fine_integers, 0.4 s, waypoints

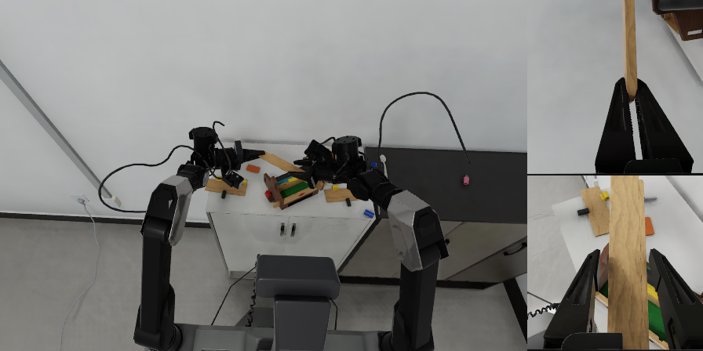R 434 -28 208, 39 82 -42, 90 -43 0, 41. L 482 75 210, 25 -96 -13, 8 15 -99, 7. Camera -84 50 927, 56 2 -83, 3 -100 0
43353,-2751,20808,-19052,-12038,-12087,4094,48154,7547,21020,-1572,21861,-18954,665

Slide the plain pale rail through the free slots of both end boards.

43018,-3931,21349,-19154,-11999,-12083,4192,48153,7548,21018,-1574,21862,-18954,0
